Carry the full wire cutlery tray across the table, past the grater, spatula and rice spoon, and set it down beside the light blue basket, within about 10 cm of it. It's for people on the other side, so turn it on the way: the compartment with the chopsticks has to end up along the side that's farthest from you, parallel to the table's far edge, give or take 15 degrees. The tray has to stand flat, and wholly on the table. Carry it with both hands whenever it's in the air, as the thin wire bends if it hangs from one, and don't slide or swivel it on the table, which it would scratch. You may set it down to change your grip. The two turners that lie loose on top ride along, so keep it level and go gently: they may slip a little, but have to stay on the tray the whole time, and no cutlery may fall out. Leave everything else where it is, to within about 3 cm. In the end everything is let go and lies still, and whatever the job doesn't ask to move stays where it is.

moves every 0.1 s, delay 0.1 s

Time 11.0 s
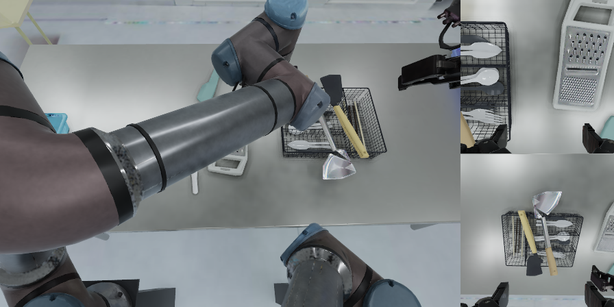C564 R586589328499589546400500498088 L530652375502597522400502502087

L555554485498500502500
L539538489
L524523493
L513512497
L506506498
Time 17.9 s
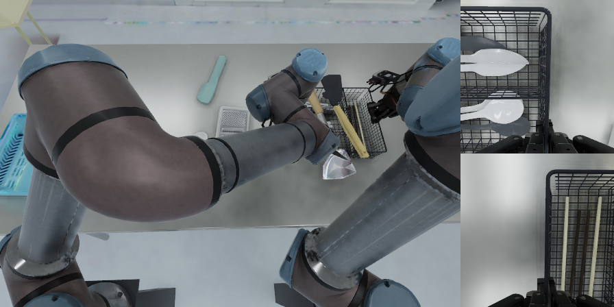C564 R624681370501599510400500502006 L546683372500598520400500502005

L500500499
R499497499 L500498499
R499495499 L500495499
R499490499 L500490499
R499484499 L500485499
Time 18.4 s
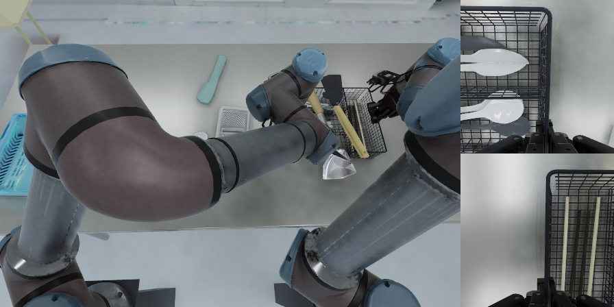C564 R624681369501599510400500502006 L546683372500598520400500502005

R500479500 L501479499
R500476501 L501475500
R500474501 L501473500
R500474501 L501472500
R500479501 L501478500
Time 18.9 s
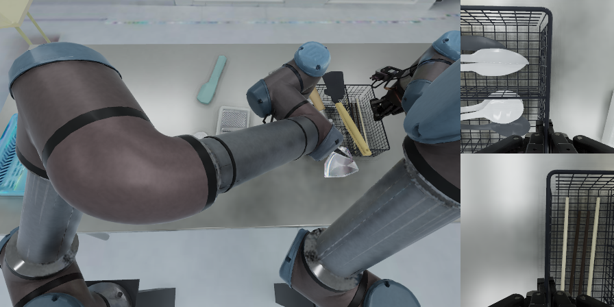C564 R624676369500600510400500502006 L546678372500598520400499502005

R500485501 L501483500
R500490501 L501489500
R500494501 L501492500
R500496500 L501495500
R500498500 L501496499
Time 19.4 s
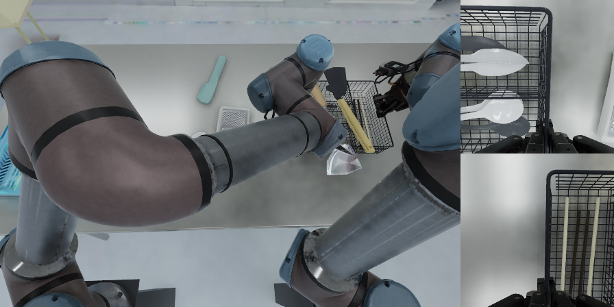C564 R624671369500600510400500502006 L546674372500598520400499502006

L501496499
L501496499
L501496499
L501497499
L501497500
L501497500
L501498500
